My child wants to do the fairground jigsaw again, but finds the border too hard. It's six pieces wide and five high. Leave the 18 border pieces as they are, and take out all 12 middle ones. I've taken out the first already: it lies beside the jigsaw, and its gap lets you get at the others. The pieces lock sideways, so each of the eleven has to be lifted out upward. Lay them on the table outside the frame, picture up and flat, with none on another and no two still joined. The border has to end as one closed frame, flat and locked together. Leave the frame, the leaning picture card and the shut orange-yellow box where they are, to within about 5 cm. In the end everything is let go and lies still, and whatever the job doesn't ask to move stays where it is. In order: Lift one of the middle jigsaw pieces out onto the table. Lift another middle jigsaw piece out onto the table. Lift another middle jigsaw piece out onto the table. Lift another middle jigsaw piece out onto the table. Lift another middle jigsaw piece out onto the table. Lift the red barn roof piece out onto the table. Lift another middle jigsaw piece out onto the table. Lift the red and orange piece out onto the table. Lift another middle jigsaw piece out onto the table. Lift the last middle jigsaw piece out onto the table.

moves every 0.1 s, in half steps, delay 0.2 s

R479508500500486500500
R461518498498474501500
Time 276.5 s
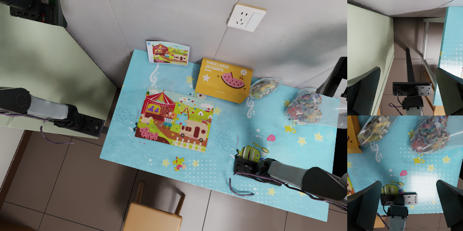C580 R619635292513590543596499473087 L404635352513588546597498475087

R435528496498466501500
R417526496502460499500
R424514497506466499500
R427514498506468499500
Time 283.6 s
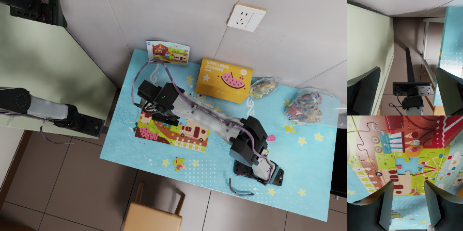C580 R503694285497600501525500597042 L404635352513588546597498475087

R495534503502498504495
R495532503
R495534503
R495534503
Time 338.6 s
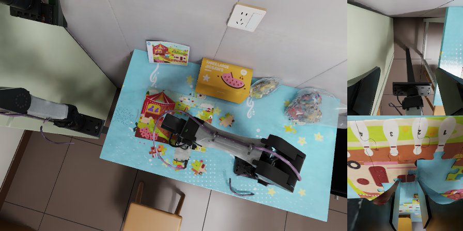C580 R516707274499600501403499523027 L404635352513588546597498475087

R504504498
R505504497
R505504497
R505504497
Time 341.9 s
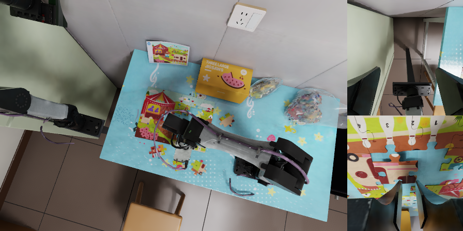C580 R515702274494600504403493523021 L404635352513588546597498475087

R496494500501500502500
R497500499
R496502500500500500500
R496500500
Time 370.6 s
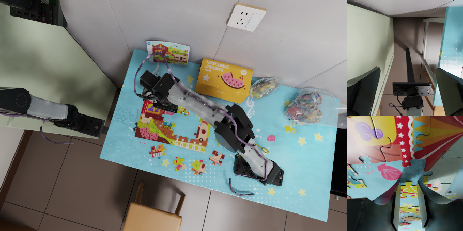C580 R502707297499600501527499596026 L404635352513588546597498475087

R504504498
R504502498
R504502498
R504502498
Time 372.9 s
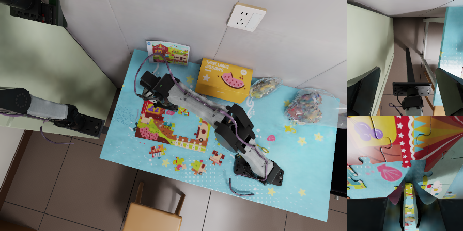C580 R502707297499600501527499596010 L404635352513588546597498475087

R487436509509500513500
R490456507507500510500
R493470504504500507500
R493476504503500505500
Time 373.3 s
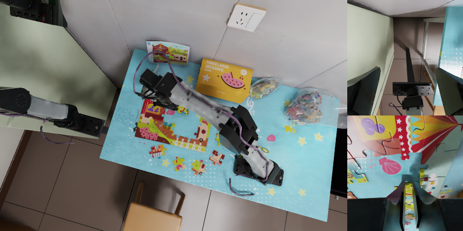C580 R502703298496600504527498596010 L404635352513588546597498475087

R495482503
R495488503502500504500
R496492502501500502500
R493488504
R493488504
R493488504
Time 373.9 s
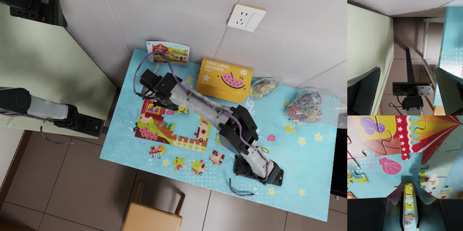C580 R502703297496600503527498596010 L404635352513588546597498475087

R493488504
R493488504
R494488506
R494488506
R494490506
R495490503
R496490502
R496492502
R496492502
R496490502
R496492502
R496492502
R496492502
R496492502
R496492502
R503476489
R512462476
R526460450498500501500
R540456429
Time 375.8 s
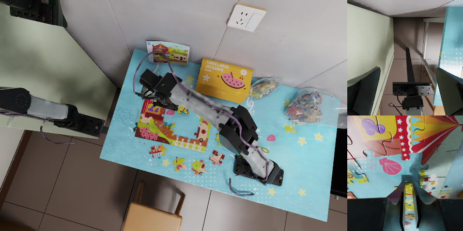C580 R502703297496600503527498596010 L404635352513588546597498475087

R531454438
R524458442505502509500
R524468442506504511500
R535478429504504507500
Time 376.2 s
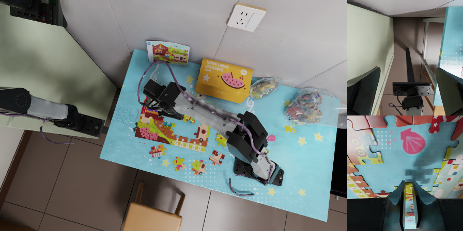C580 R508700286500600501526499597010 L404635352513588546597498475087

R521478450505504509500
R518478452506504511500
R521480450506504511500
R537482433504504507500
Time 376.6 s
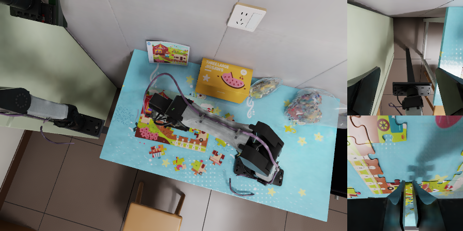C580 R514699274501600500526500597010 L404635352513588546597498475087

R524478447505502509500
R522480448505504509500
R525484444505504509500
R538486430504504507500
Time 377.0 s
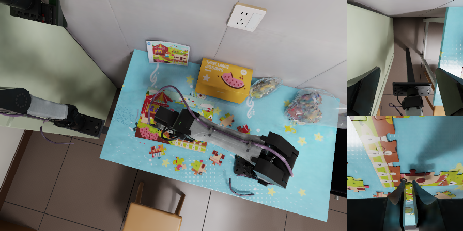C580 R519698265501600500525500597010 L404635352513588546597498475087

R529484444504504507500
R527484445502504508500
R529488444502506508500
R541492428501506506500
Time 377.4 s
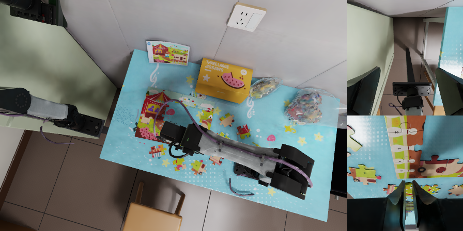C580 R524698255500600500525500597010 L404635352513588546597498475087

R531488443501504506500
R529488444501506506500
R532490440501506506500
R545494427500506504500
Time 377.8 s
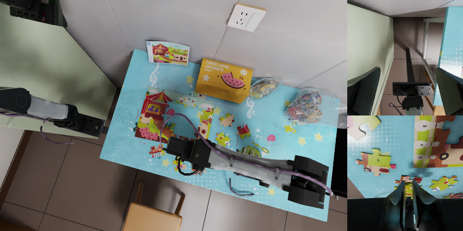C580 R530697243500600500524499597010 L404635352513588546597498475087

R533492447500506504500
R531494447500508504500
R535500446499508503500
R539502445498506501500
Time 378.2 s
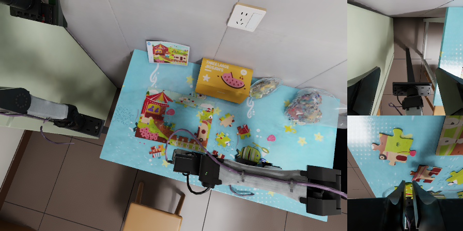C580 R535697233500600500524499597010 L404635352513588546597498475087

R531510456499508503500
R522518468499510503500
R516518478499508503500
R507520487498506505500
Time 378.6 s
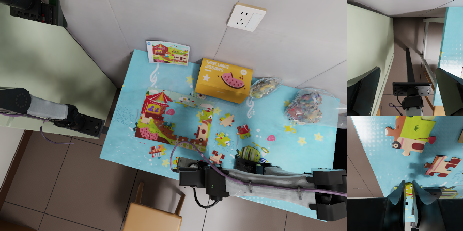C580 R541699226502600501525499597010 L404635352513588546597498475087

R500520496499504507500
R499524498499504507500
R499520498498502505500
R497518499
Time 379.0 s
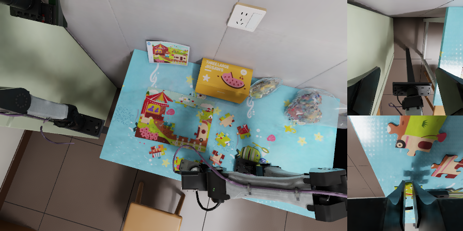C580 R541702225501600501526499597010 L404635352513588546597498475087

R500520500
R504524500
R506526499
R504522500
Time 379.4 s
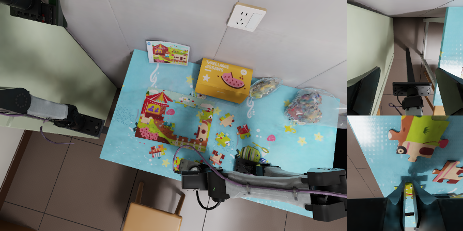C580 R541704225500600500526500596010 L404635352513588546597498475087

R502514499
R502510499
R504506500
R506506499
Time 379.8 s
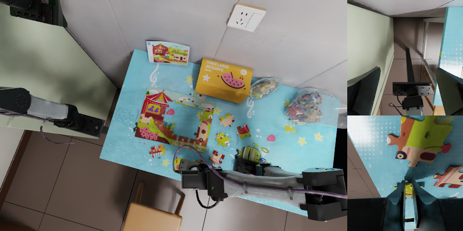C580 R540706225499600500526500596010 L404635352513588546597498475087

R509506500
R509506500
R509506500
R509506500
R509506500
R506504499
hold
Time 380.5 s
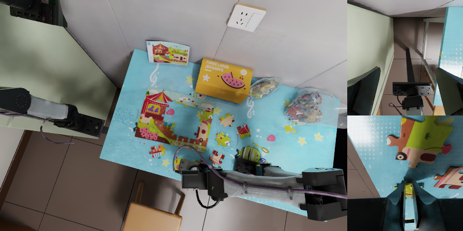C580 R541707225500600501526499596010 L404635352513588546597498475087

hold
hold
R497496499499502503516 L518510491500514500500
R497494499500502504516 L535520481498528501500
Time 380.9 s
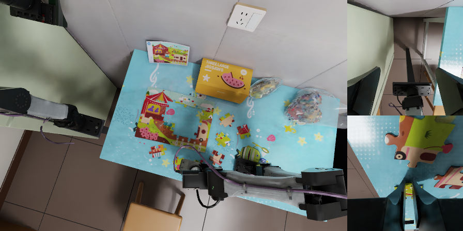C580 R541707225500600500526499596012 L404635352513588545597498475087

R490482498499500512512 L554532469498536501500
R481468499500500521500 L571530463500540500500
R478462500500500525500 L566522467504534498500
R484442499499500519500 L566522470504532498500
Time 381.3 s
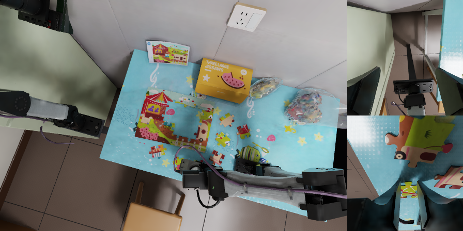C580 R540705225495600500527501596026 L412641346519590538592498460087

R491428500498500510500 L567528469504532498500
R497426499 L562528472502530499500
R496410500 L562528472503530501500
R504404498 L565528473503532501500
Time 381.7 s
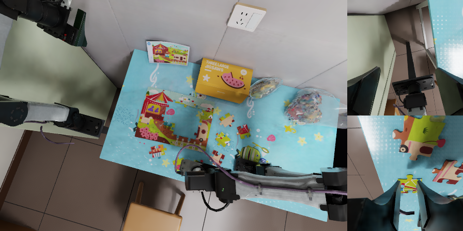C580 R537697225488599500526503596026 L422646341524591533584497445087

R509414500 L557524475503528501500
R515436515504508503540 L556526473501528502500
R522456534506518506540 L558528472502528504500
R520468537506520508540 L551528473502526504500
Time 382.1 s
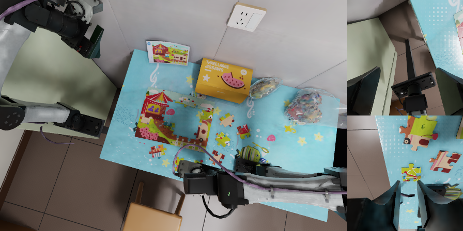C580 R537687225486599500527504596053 L432651335528592526573497432087

R517472554507526510523 L555532471500526504500
R520476564508526507515 L557534475499526507500
R520480564509524504500 L551532477499522507500
R525480564511522503500 L558540476497524508500
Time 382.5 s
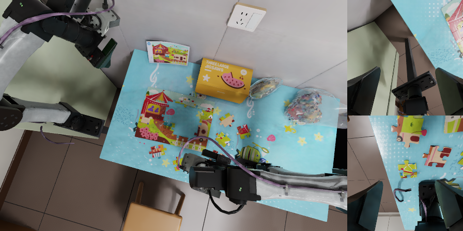C580 R537683232480598503541506591086 L441655329531593520561497421087

R526480566510518502500 L559548475497524511500
R526480566510516502500 L558546476497522511500
R526478566512516501500 L560548473497524511500
R522474563513514502500 L560548473498522513500
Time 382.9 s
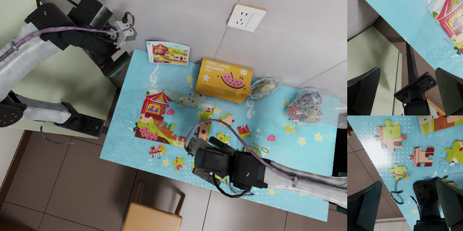C580 R540681241479598507553505585086 L451660324530594513548497412087

R520470564514516504500 L563550469498522513500
R519466567514516504500 L565552468498522513500
R518460568514516504500 L568548471499522512500
R517458570514516506500 L570546470501522511500
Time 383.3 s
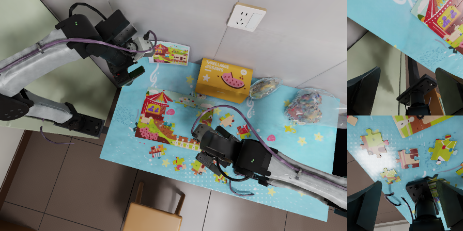C580 R543680249480597510563505578086 L461667317526596506534497406087

R512464553514508504500 L552530484502514508500
R515466551513508502500 L555524484503516505500
R516464555513510502500 L561522483505518504500
R520458568513516502500 L573532475505522509500
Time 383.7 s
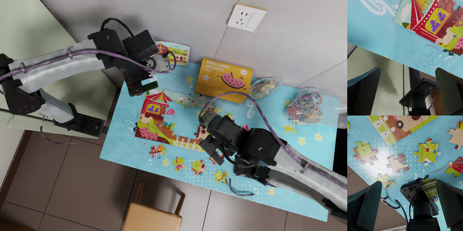C580 R544678256479597514568504573086 L468673313521598502524497403087

R515464553510510502500 L557528479504518507500
R518468551509510500500 L555530480503518510500
R522470554509510500500 L555528480505520509500
R527466565509516500500 L568534475504526512500
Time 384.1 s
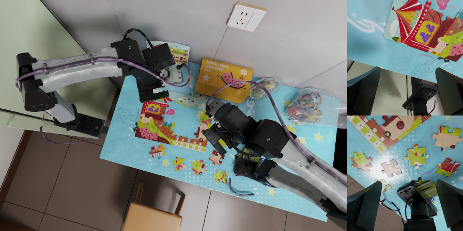C580 R547675264479596519575504566086 L478678307518598500514497401087

R517468550509508500500 L546532476504522512500
R521466552509508500500 L542538478503524514500
R525464557509512500500 L543542479506524515500
R534458568509516500500 L551546477506528515500
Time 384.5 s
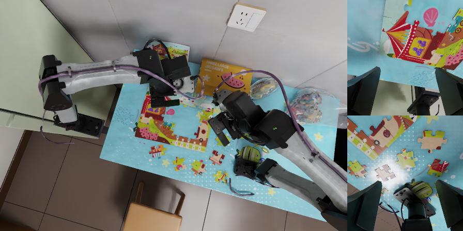C580 R550672271480595522581503559086 L487683303515599499503498400087

R538454573509518500500 L539554475505532522500
R544452572509516500500 L524554476506536524500
R543456563506514499500 L511544487506532524500
R547454559506514499500 L495530496506522520500
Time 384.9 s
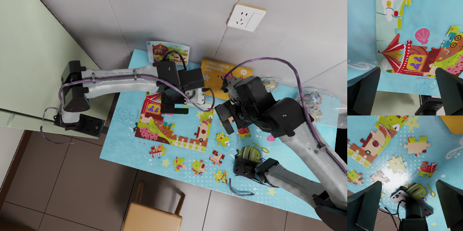C580 R556667282483595527588502547086 L498690299511599498489500401087

R550454555506514499500 L487514500504512516500
R550454553507514501500 L481506503503506514500
R556452547507514501500 L483504502502504512500
R562450544504514500500 L483506502502504512500
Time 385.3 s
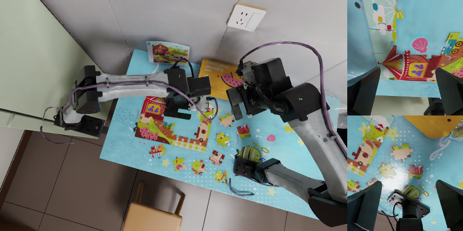C580 R564662291487594532593501536086 L499693298508600499481500402087

R562452540504514500500 L483510502502504512500
R565450533504514500500 L483510502502504512500
R568452523504514500500 L483510502502504512500
R568452518504512500500 L483510502502504512500
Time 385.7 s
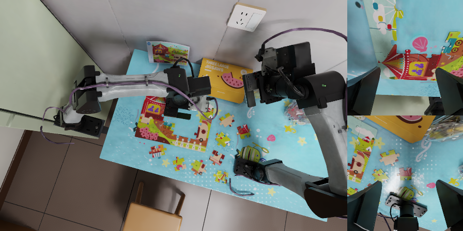C580 R574656298491593535597501524086 L499693299508600499481500402087

R572452512504514498500 L483510502502504512500
R573452506504514498500 L483510502502502512500
R569456502504512498500 L483510502502502512500
R571456494504514498500 L485508501503502510500
